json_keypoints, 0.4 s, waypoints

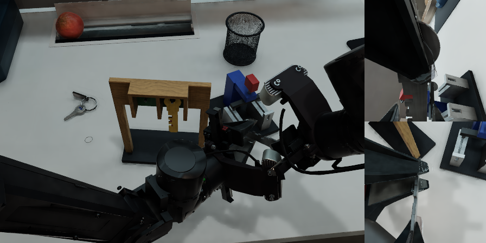R 242 -144 164, 42 39 -82, 58 -81 -9, 3. L 286 -110 144, 66 -74 -14, -35 -15 -93, 31. Camera -34 28 611, 60 -5 -80, -8 -100 0
{"right": {"points": [192.6, -190.0, 262.6, 235.7, -134.4, 164.7, 249.1, -153.1, 162.7]}, "left": {"points": [206.7, -21.4, 160.0, 277.3, -113.4, 120.1, 295.2, -106.0, 167.3]}}

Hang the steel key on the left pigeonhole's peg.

{"right": {"points": [192.7, -189.8, 262.9, 236.8, -135.5, 164.9, 248.4, -151.7, 163.2]}, "left": {"points": [208.2, -22.9, 157.8, 284.1, -112.5, 130.9, 291.3, -109.7, 149.4]}}
